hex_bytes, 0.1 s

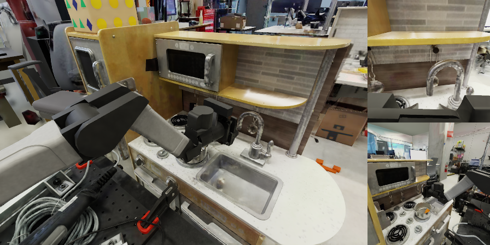R 162 390 530, 75 10 65, 65 1 -76, 39. Camera 575, -2 54 84, 100 4 0

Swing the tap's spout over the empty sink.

8007FA82F80980580275D
